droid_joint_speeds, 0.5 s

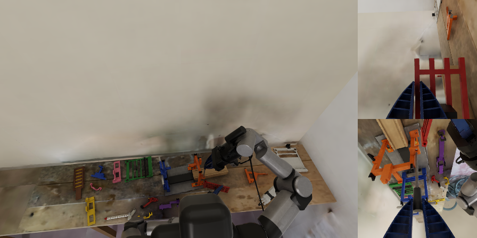R joints -78 -75 33 -104 -116 86 64, 367 -114 299, 8 50 -86, -99 17 0, 14. L joints -33 21 -78 -112 -58 43 99, 304 -202 132, 63 -77 0, 0 0 -100, 8. Camera -65 41 1203, 65 -4 -76, -9 -100 -3

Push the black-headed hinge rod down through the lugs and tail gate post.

[0.04, -0.01, -0.01, -0.02, 0.00, -0.03, -0.02, 1.00, -0.01, -0.07, 0.05, 0.08, 0.01, 0.08, 0.02, 1.00]
